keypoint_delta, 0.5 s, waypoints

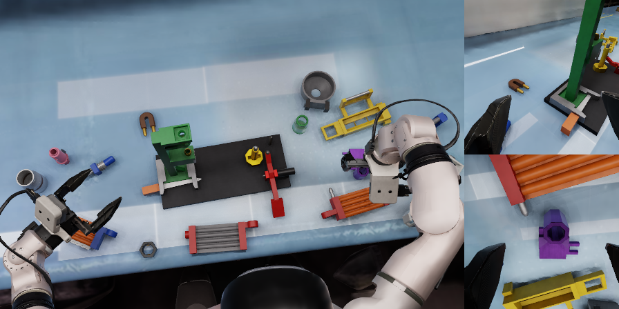R 274 891 231, 1 100 1, -100 1 2, 83. L -243 825 172, 66 18 73, 75 -12 -65, 79. Camera 952, 0 96 28, 100 0 0

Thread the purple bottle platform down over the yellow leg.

R499518499457500499542500499 L499501501505498493500501501
